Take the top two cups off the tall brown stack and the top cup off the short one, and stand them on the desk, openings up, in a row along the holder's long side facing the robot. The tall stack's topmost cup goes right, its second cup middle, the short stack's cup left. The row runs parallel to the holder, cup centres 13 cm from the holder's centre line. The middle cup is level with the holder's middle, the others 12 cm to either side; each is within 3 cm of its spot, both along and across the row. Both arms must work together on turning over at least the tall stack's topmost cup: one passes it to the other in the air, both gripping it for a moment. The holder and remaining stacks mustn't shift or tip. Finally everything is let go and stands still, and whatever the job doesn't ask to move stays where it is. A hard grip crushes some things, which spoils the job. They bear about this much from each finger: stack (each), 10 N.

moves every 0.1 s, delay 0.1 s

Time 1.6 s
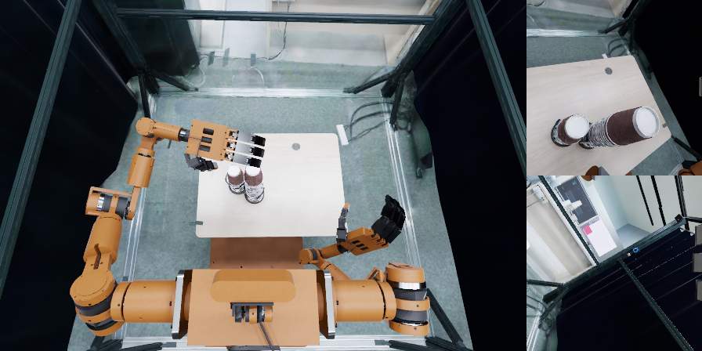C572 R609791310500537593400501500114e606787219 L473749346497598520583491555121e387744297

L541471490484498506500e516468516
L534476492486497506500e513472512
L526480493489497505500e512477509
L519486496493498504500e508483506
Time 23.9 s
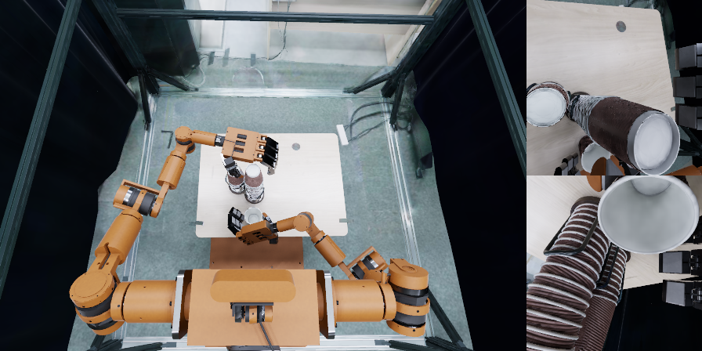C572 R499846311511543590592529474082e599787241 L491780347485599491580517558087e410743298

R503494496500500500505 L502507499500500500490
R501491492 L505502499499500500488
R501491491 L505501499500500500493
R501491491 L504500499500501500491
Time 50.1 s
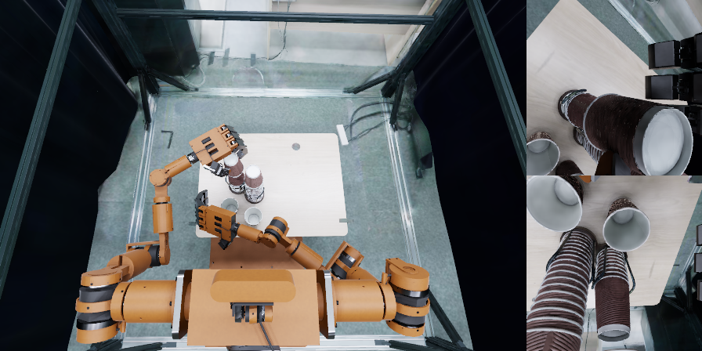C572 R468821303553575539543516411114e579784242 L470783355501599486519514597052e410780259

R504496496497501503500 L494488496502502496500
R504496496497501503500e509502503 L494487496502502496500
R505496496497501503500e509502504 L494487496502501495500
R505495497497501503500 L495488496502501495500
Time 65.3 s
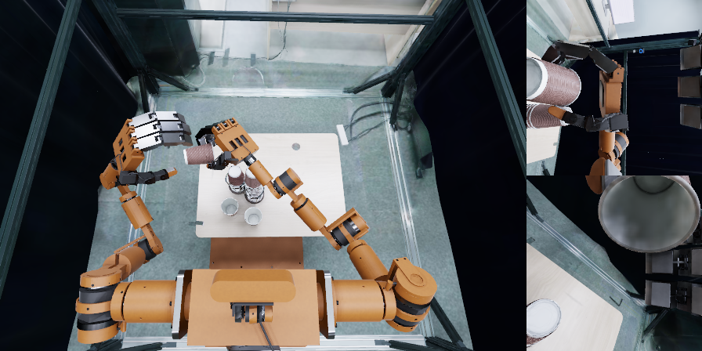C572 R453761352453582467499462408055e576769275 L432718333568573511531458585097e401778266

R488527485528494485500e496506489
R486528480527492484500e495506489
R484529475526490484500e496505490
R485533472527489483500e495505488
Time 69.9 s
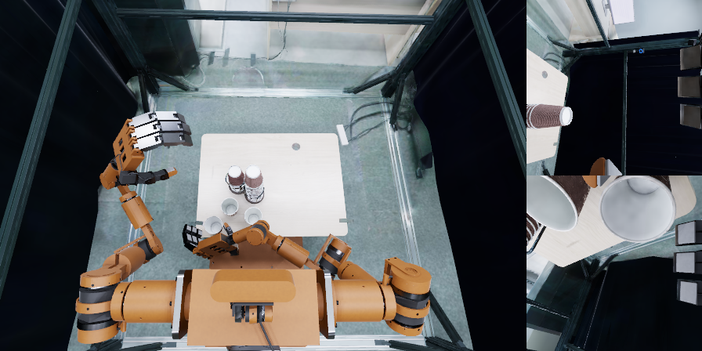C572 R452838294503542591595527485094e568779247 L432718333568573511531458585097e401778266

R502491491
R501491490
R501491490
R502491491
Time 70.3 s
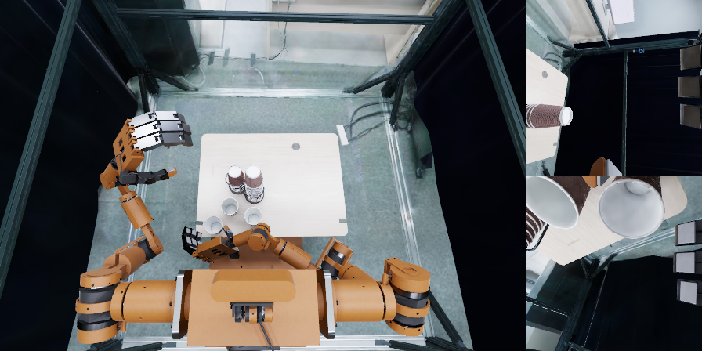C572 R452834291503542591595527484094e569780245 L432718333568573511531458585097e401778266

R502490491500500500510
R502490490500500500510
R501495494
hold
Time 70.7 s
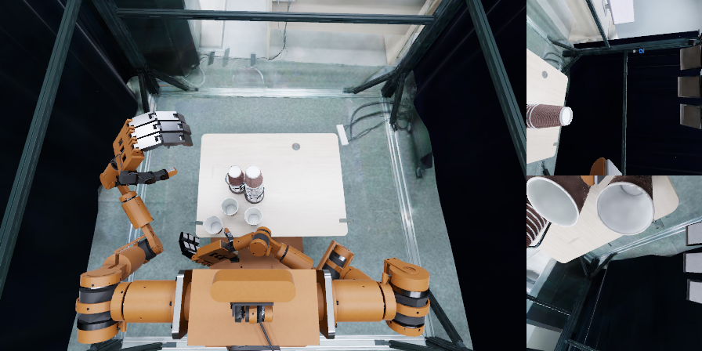C572 R453830287503542591595528484104e571781242 L432718333568573511531458585097e401778266

hold
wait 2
R505503498499499499500e503501500
R518508491496498498500e513505500
R536514481493495496500e526509498
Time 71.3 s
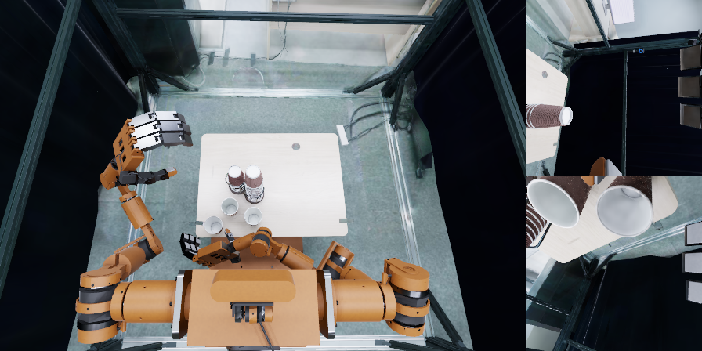C572 R455831286502543590595526485104e573782242 L432718333568573511531458585097e401778266

R552517471490492494500e536511497
R566517463489490491500e544511496
R577515457489488490500e550509494
R583512453489487490500e553506491
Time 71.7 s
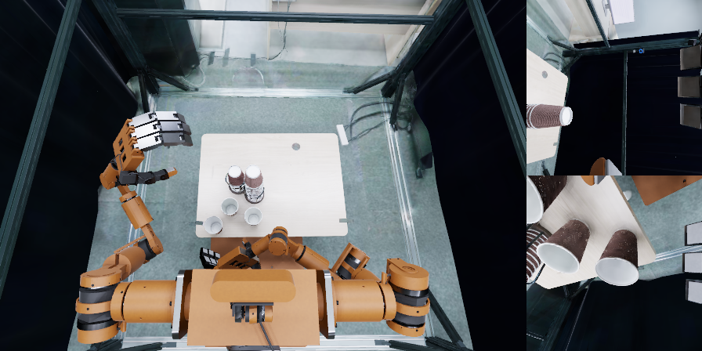C572 R479837272496556583599514495104e588786240 L432718333568573511531458585097e401778266

R587509454491486489500e553503490
R583503455493486489500e549500490
R573500461494487490500e542497490
R559501471496490492500e532497492
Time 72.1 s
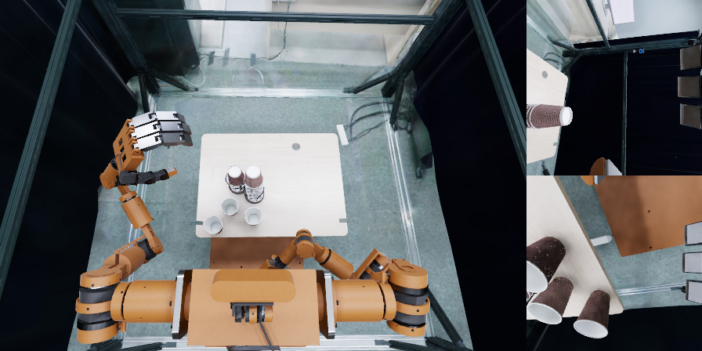C572 R514840253490567574599499515104e609787237 L432718333568573511531458585097e401778266

R536500483498494495500e520497495
R513499493499498498500e507499498
R502500499
hold
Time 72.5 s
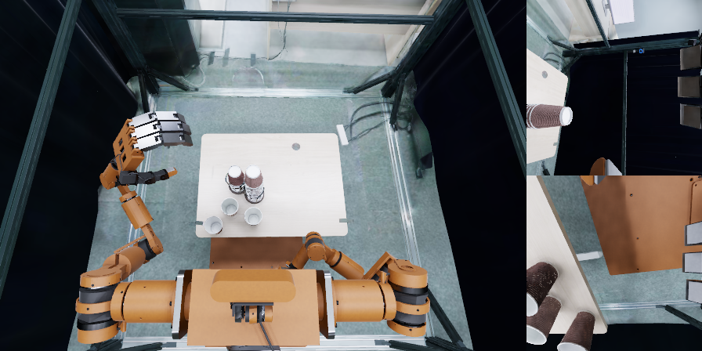C572 R527840246489570571597493522104e617786235 L432718333568573511531458585097e401778266

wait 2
L501503501e501501498
L504511503499497500500e503505491
L507522505497494499500e507509481
L509533506496493499500e510512472
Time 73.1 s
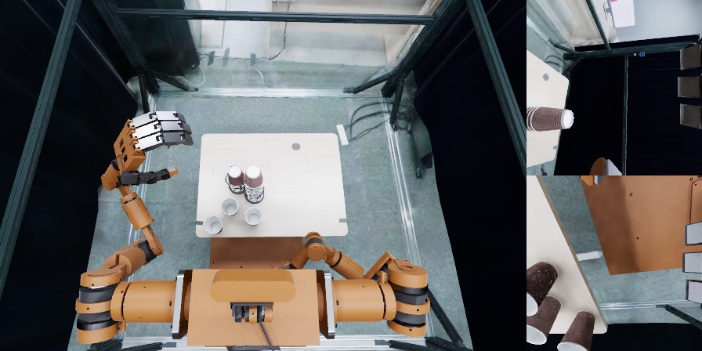C572 R527840246489570571597493522104e617786235 L433721334567573513528459587097e402779263

L512544506495491499500e512514464
L514553505493489499500e515514455
L515561502491487500500e518513447
L514567497491485501500e520509443
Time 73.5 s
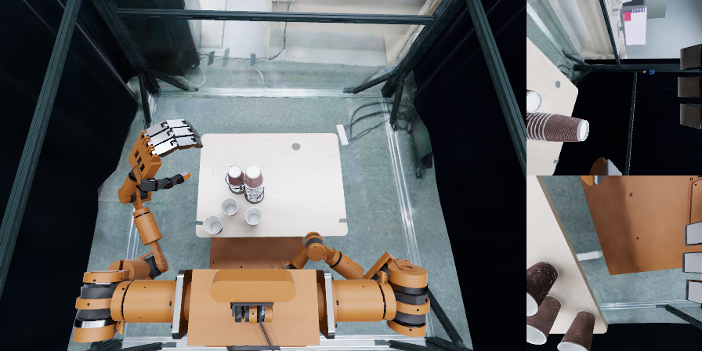C572 R527840246489570571597493522104e617786235 L438741337565574518513466593097e408784247

L514573491490484502500e522504437
L513577485488483503500e522499434
L511578478487483505500e522493433
L509577471486483507500e522486435
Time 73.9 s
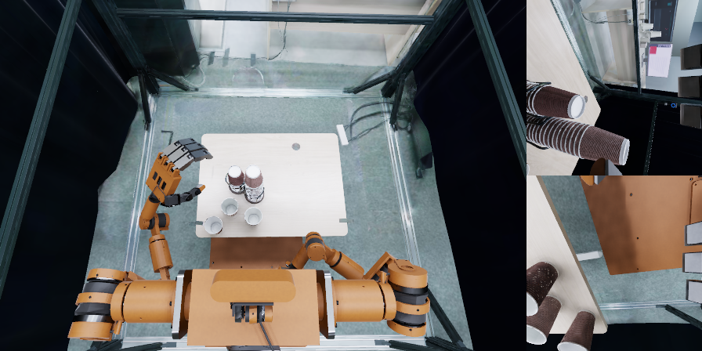C572 R527840246489570571597493522104e617786235 L443772333556579522490479597097e417785222

L507575465486484509500e522480438
L504572459486485510500e521476442
L502567453485486510500e520471446
L500561450486487511500e518469451
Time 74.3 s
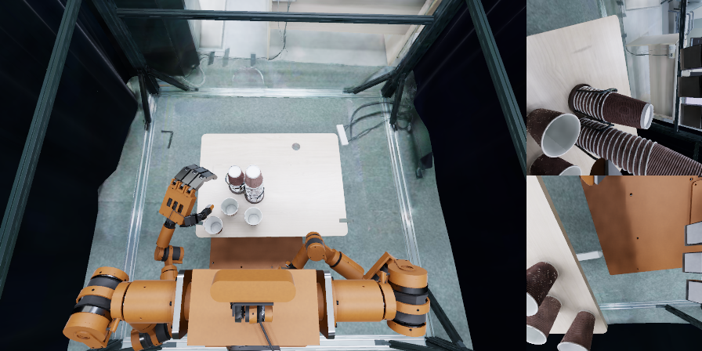C572 R527840246489570571597493522104e617786235 L446800321541589519471494595097e425778198

L499553451487489511500e517468459
L498544453487491511500e515470466
L498535457489493510500e513472472
L499527463491495508500e510476479
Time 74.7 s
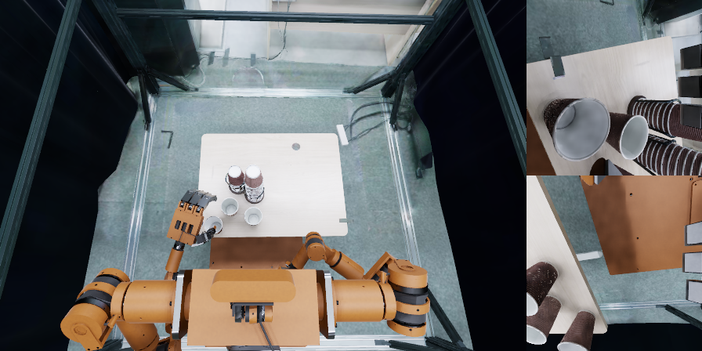C572 R527840246489570571597493522104e617786235 L445822301523597506454505589097e433765181

L499519473493496505500e507483486
L499510484496498503500e504490492
L499503493e502496497
L500501498
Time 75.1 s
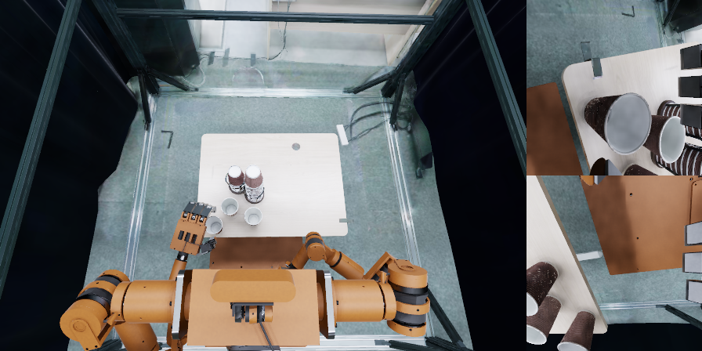C572 R527840246489570571597493522104e617786235 L445831289514599497449510585097e436758174

hold
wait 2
L499505499500500500510
L497510498500500500510
L497511498500500500510e481507496
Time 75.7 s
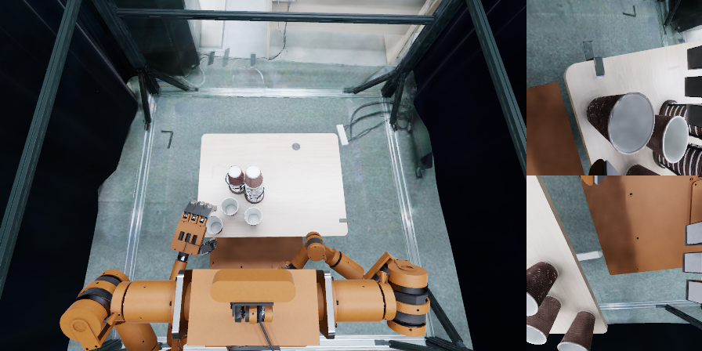C572 R527840246489570571597493522104e617786235 L445833288514599497449510585105e435758174

L497512497500500500509e477508495
L497512497
L497511498
L499512499
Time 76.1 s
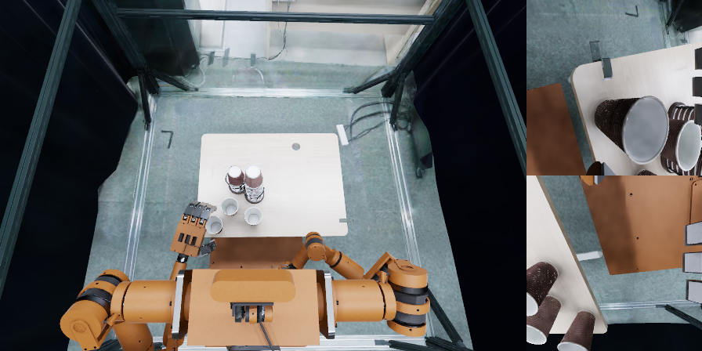C572 R527840246489570571597493522104e617786235 L443837287514599497448510585114e430761173

L500512501e491507504
L500512502e491508505
L500512502
L500512502
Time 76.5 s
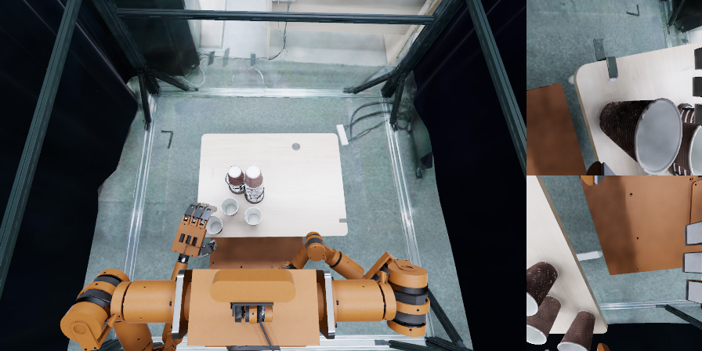C572 R527840246489570571597493522104e617786235 L443842287514599497448510585114e427763175

L500512502
L500512501
L500511501
L501506506500500500493
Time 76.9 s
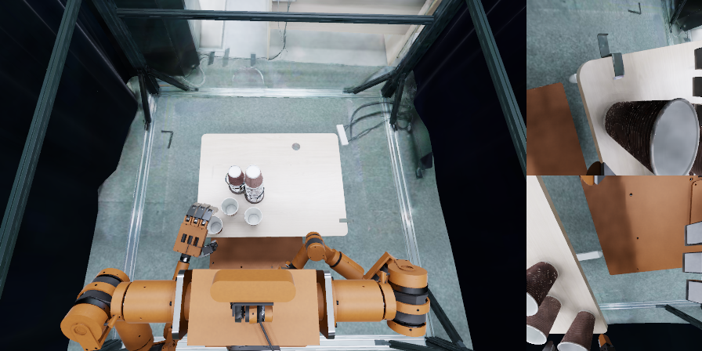C572 R527840246489570571597493522104e617786235 L444848288514599497449510585114e427767179

L503501510500500500493
L503499509500500500493
L502499507500500500491
L501499505500500500496
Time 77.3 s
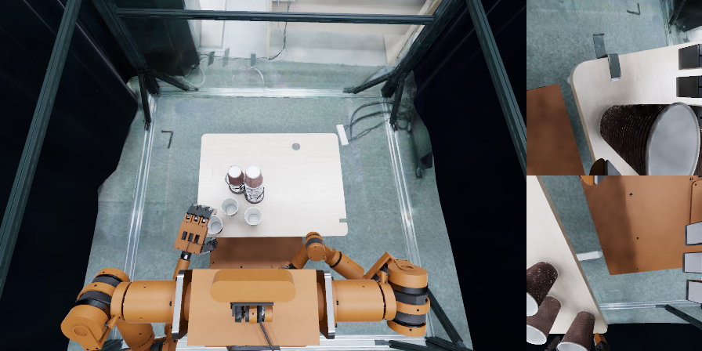C572 R527840246489570571597493522104e617786235 L443849291513599497448510585096e427768181

L501500503500500500494
L501500502500500500496
L501499502
L500500502
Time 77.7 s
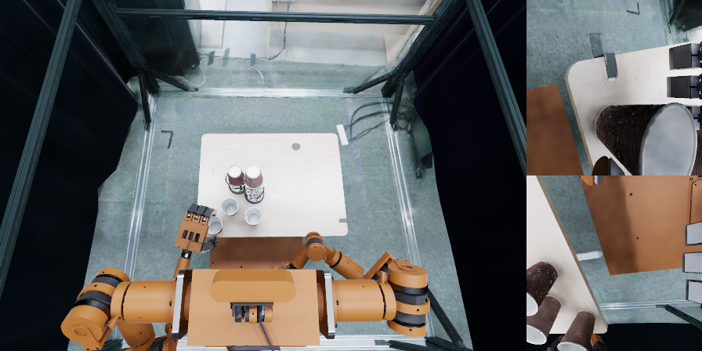C572 R527840246489570571597493522104e617786235 L444849292513599497448510585082e427769182

hold
L500500501500500500491
L501500501500500500491
L501500501500500500496
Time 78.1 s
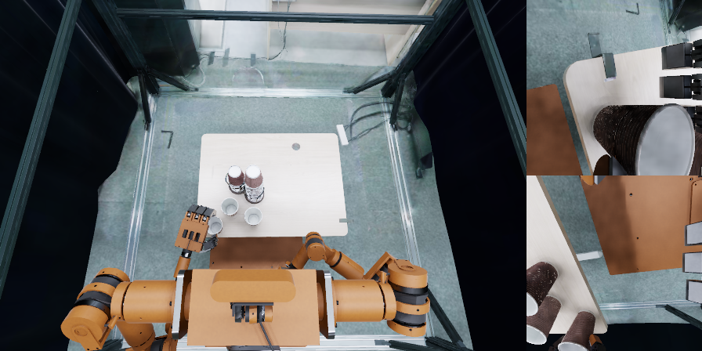C572 R527840246489570571597493522104e617786235 L444849293513599497448509585072e427769182

L500500502500500500494
hold
hold
L500494500
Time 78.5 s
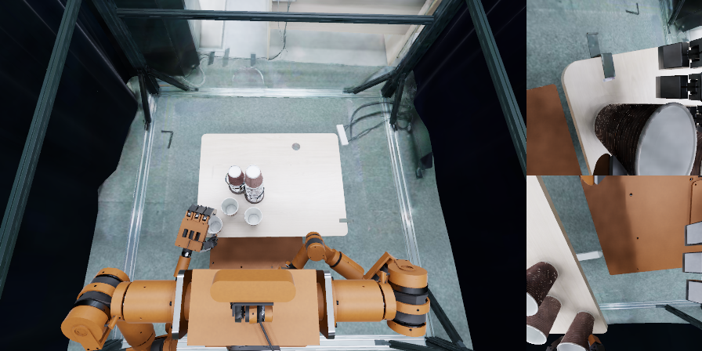C572 R527840246489570571597493522104e617786235 L444849293513599497448509585067e427769182

L500488500
L500486500
L500487499
L500487499
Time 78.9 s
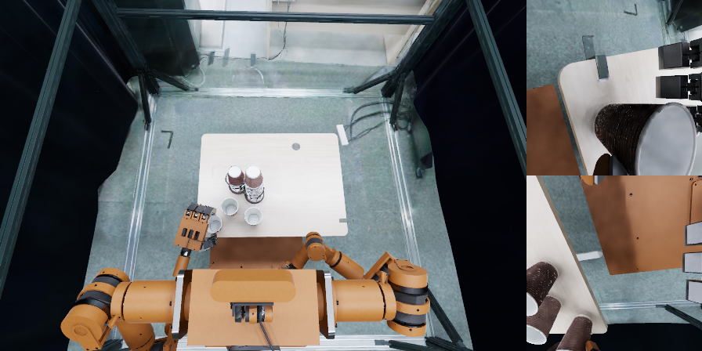C572 R527840246489570571597493522104e617786235 L444845294513599497448509585067e428767180

L500487499
L500493499
hold
hold
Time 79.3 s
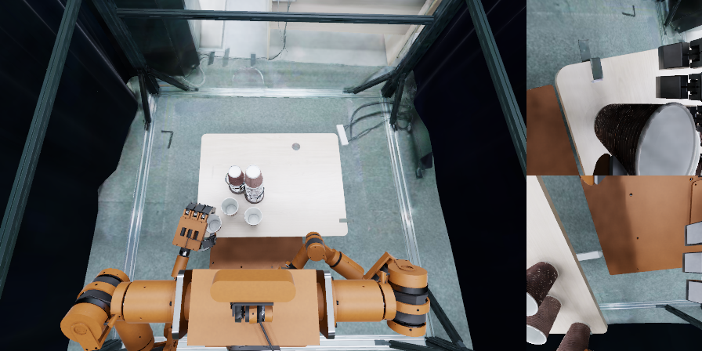C572 R527840246489570571597493522104e617786235 L444840294513599498448509585068e428765178

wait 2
L498500505
L496500511
L495501512
L495500513
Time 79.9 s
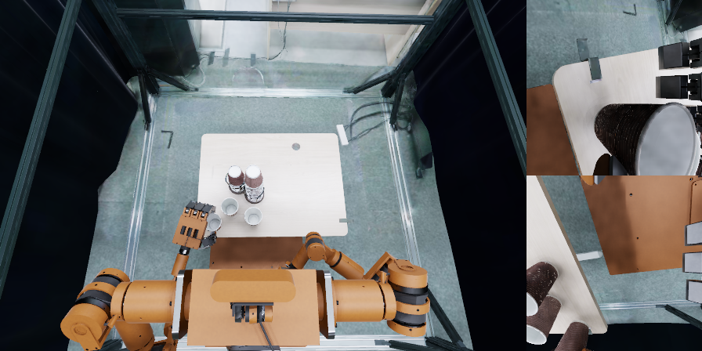C572 R527840246489570571597493522104e617786235 L444840296514599497448510585068e427766179

L495499513500501500500e490508505
L495499513e489508505
L495500512
L495500512
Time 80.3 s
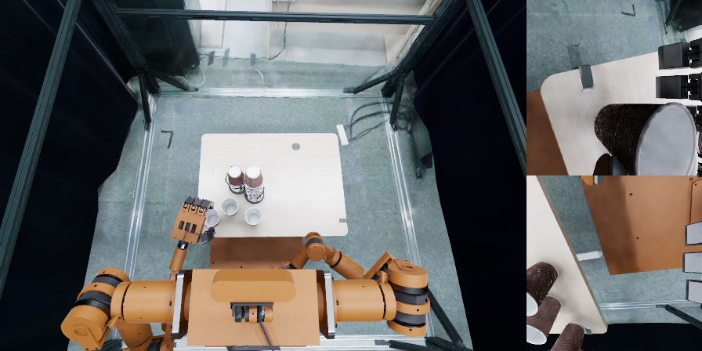C572 R527840246489570571597493522104e617786235 L441840301514599496449510586068e424769181

L495500513499501500500
L495500513
L495500513
L496500513
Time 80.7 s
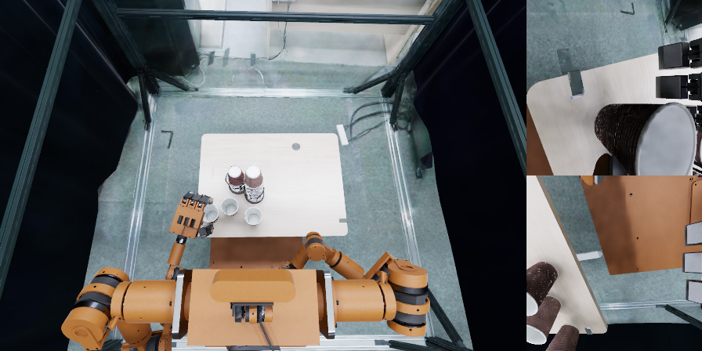C572 R527840246489570571597493522104e617786235 L440840306514599495450511586068e422772184

L497500513
L497500513
L498500513
L498501514500501500500
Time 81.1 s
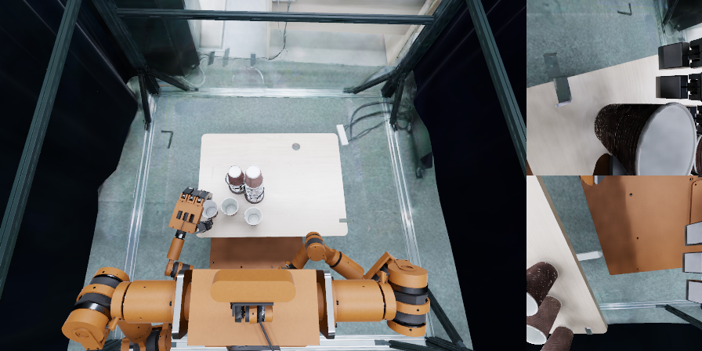C572 R527840246489570571597493522104e617786235 L438840312514599496450511586068e420775188

L498501514
L498501513
L500501513499501500500
L500501514
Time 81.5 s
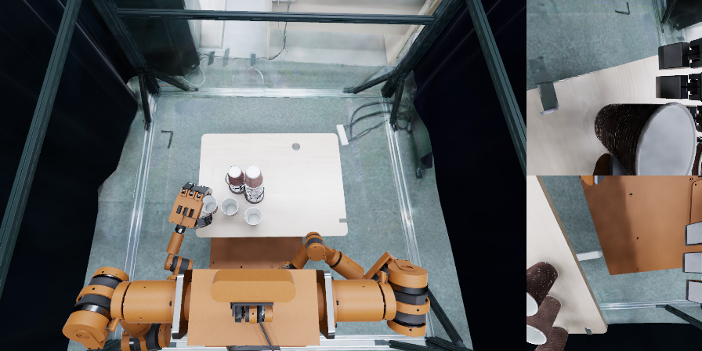C572 R527840246489570571597493522104e617786235 L438841317514599495451511586068e419777192

L500501514
L501501514
L501501513
L501501514
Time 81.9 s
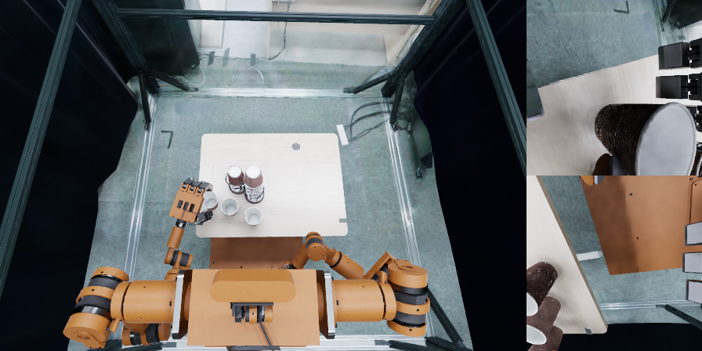C572 R527840246489570571597493522104e617786235 L438841323514599494451512587068e418779197

L501502514500501500500
L501502514
L501502513
L501502513
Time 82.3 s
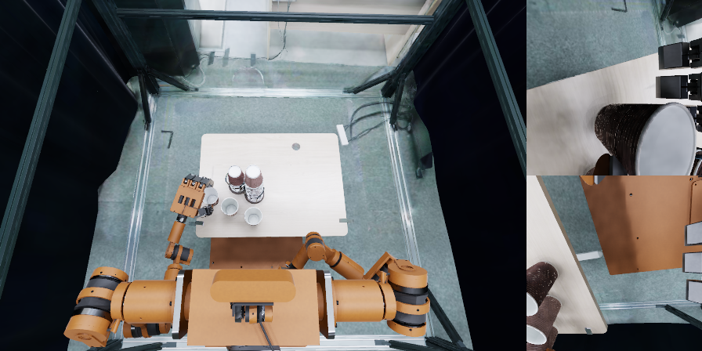C572 R527840246489570571597493522104e617786235 L438842328514599494452512587068e417781202

L501505510499501500500
L501508508
L500512505
L500512502
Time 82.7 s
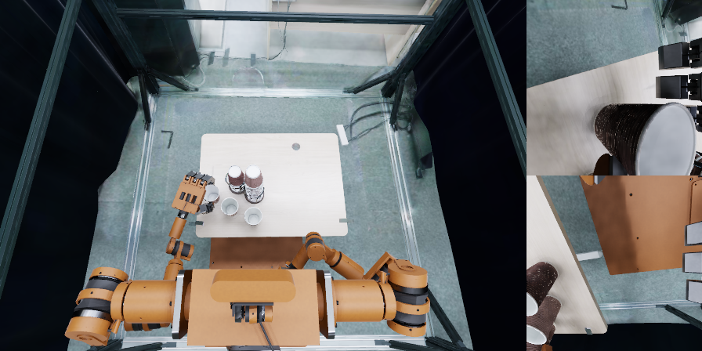C572 R527840246489570571597493522104e617786235 L439845332514599493453513587068e416783206

L500509501
L500506501
L500503499501500500514
L499500497501500500514
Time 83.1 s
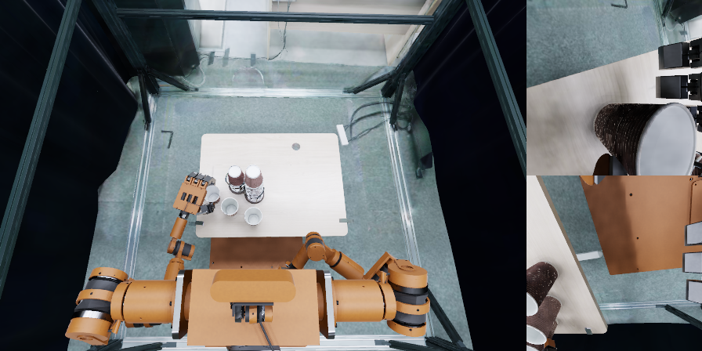C572 R527840246489570571597493522104e617786235 L439849332513599493454513588073e416783209

L497500494500500500520
L497501491500500500519
L497501490500500500521
L496501489500500500516
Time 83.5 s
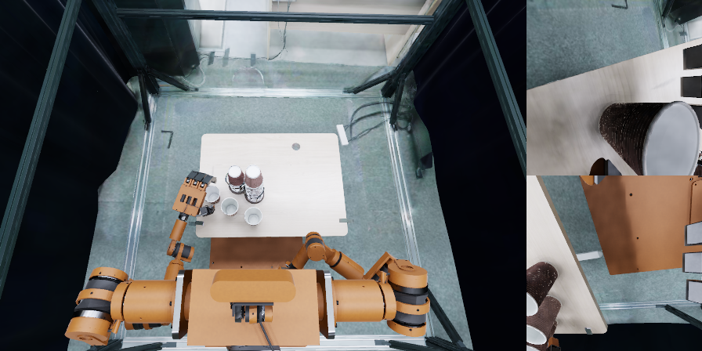C572 R527840246489570571597493522104e617786235 L438849330514599493453512588105e416783207

L497495493
L499488498e504497492
L500487499e504497492
L499487498
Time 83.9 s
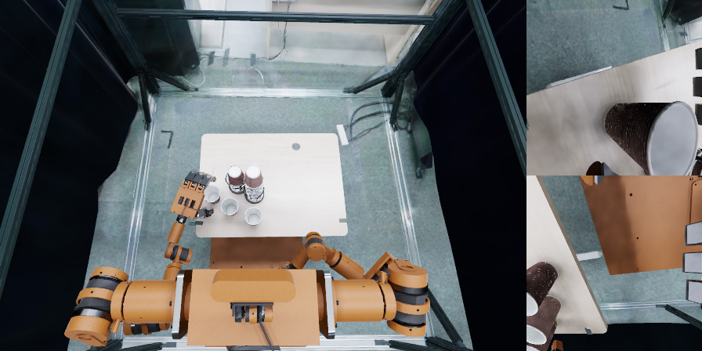C572 R527840246489570571597493522104e617786235 L437846327514599494453512588114e416782204

L499487499
L500488499
L500487499
L499487499
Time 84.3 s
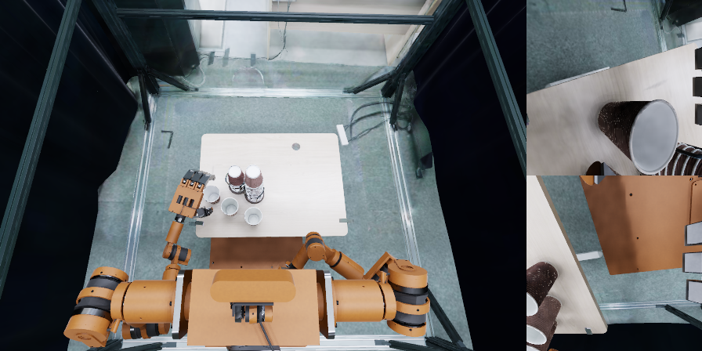C572 R527840246489570571597493522104e617786235 L437841327514599494453512587114e416781201

L499487499
L499487499
L499487499
L500487499
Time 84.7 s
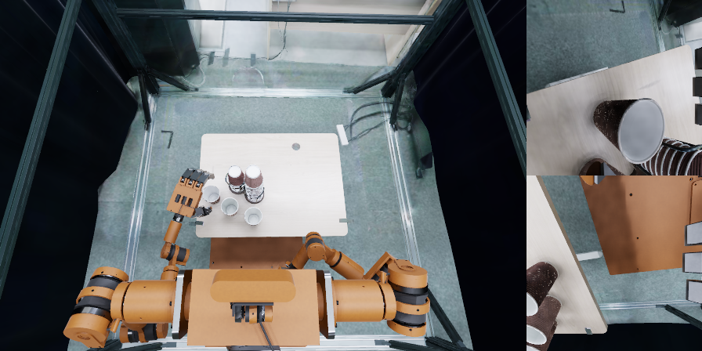C572 R527840246489570571597493522104e617786235 L437834327514599494453512588114e415780198

L500492499
L500498499
hold
hold
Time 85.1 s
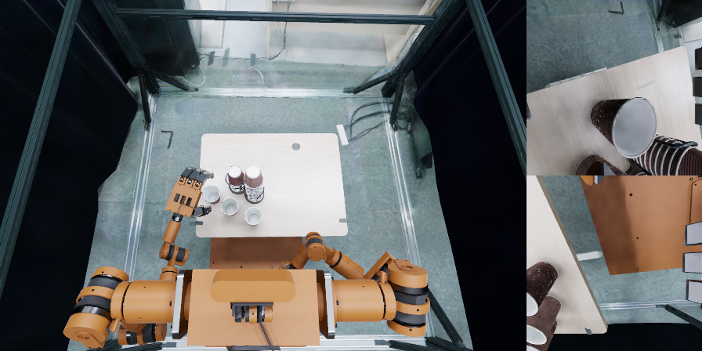C572 R527840246489570571597493522104e617786235 L437831327514599494453512588114e414780196

hold
hold
hold
hold
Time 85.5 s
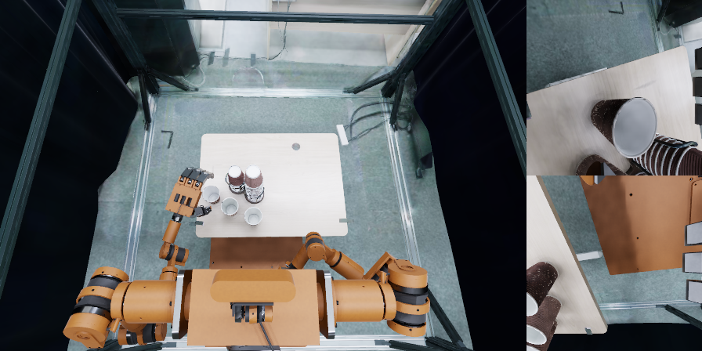C572 R527840246489570571597493522104e617786235 L437831326514599494453512588114e414780196

hold
hold
hold
hold
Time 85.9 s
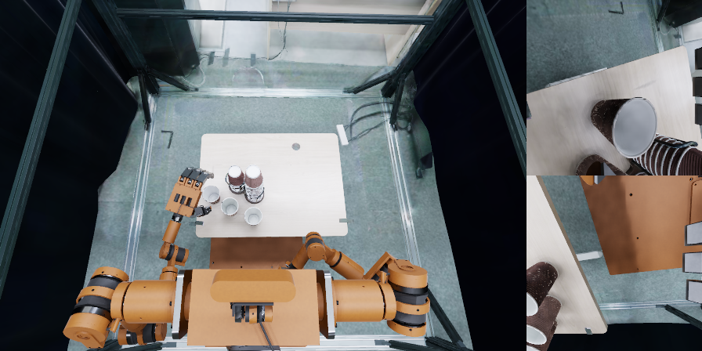C572 R527840246489570571597493522104e617786235 L437831326514599494453512588114e414780196

hold
hold
hold
